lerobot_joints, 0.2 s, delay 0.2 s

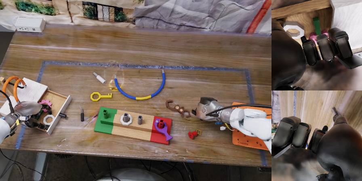R joints -50 -62 -13 -101 -94 45 -10, 533 -296 54, 46 -20 -87, -40 -92 0, 27, tips 0 -143 243, -1 -180 243, 9 -146 145, 33 -145 138, 48 -147 128. L joints 80 57 -10 -91 29 -20 -19, 458 398 20, 2 -26 -97, 100 8 0, 52, tips -42 139 234, -41 202 233, -13 155 133, 7 158 128, 24 168 121. Camera -8 -32 1105, 51 4 -86, 8 -100 0
{"right_j1.pos": -49.9, "right_j2.pos": -62.4, "right_j3.pos": -12.7, "right_j4.pos": -100.9, "right_j5.pos": -94.4, "right_j6.pos": 45.5, "right_j7.pos": -9.6, "right_grip.pos": 28, "right_thumb_x.pos": -0.5, "right_thumb_y.pos": -143.0, "right_thumb_z.pos": 243.1, "right_index_x.pos": -0.7, "right_index_y.pos": -179.8, "right_index_z.pos": 243.4, "right_middle_x.pos": 9.0, "right_middle_y.pos": -145.7, "right_middle_z.pos": 144.6, "right_ring_x.pos": 32.9, "right_ring_y.pos": -145.4, "right_ring_z.pos": 137.7, "right_little_x.pos": 48.2, "right_little_y.pos": -147.3, "right_little_z.pos": 128.2, "left_j1.pos": 80.4, "left_j2.pos": 56.7, "left_j3.pos": -9.9, "left_j4.pos": -91.2, "left_j5.pos": 29.1, "left_j6.pos": -20.0, "left_j7.pos": -18.9, "left_grip.pos": 56, "left_thumb_x.pos": -41.9, "left_thumb_y.pos": 138.7, "left_thumb_z.pos": 233.9, "left_index_x.pos": -41.0, "left_index_y.pos": 202.4, "left_index_z.pos": 233.5, "left_middle_x.pos": -12.9, "left_middle_y.pos": 155.2, "left_middle_z.pos": 133.2, "left_ring_x.pos": 7.2, "left_ring_y.pos": 158.4, "left_ring_z.pos": 128.1, "left_little_x.pos": 23.7, "left_little_y.pos": 168.3, "left_little_z.pos": 120.8}

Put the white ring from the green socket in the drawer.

{"right_j1.pos": -49.9, "right_j2.pos": -62.4, "right_j3.pos": -12.7, "right_j4.pos": -100.9, "right_j5.pos": -94.4, "right_j6.pos": 45.5, "right_j7.pos": -9.6, "right_grip.pos": 31, "right_thumb_x.pos": -0.4, "right_thumb_y.pos": -143.2, "right_thumb_z.pos": 243.0, "right_index_x.pos": -0.7, "right_index_y.pos": -179.7, "right_index_z.pos": 243.4, "right_middle_x.pos": 9.0, "right_middle_y.pos": -145.7, "right_middle_z.pos": 144.6, "right_ring_x.pos": 32.9, "right_ring_y.pos": -145.4, "right_ring_z.pos": 137.7, "right_little_x.pos": 48.2, "right_little_y.pos": -147.3, "right_little_z.pos": 128.2, "left_j1.pos": 81.5, "left_j2.pos": 57.1, "left_j3.pos": -11.7, "left_j4.pos": -92.8, "left_j5.pos": 28.0, "left_j6.pos": -19.4, "left_j7.pos": -20.4, "left_grip.pos": 62, "left_thumb_x.pos": -42.4, "left_thumb_y.pos": 137.6, "left_thumb_z.pos": 234.0, "left_index_x.pos": -41.3, "left_index_y.pos": 203.5, "left_index_z.pos": 233.5, "left_middle_x.pos": -12.9, "left_middle_y.pos": 155.2, "left_middle_z.pos": 133.3, "left_ring_x.pos": 7.2, "left_ring_y.pos": 158.4, "left_ring_z.pos": 128.1, "left_little_x.pos": 23.7, "left_little_y.pos": 168.4, "left_little_z.pos": 120.8}
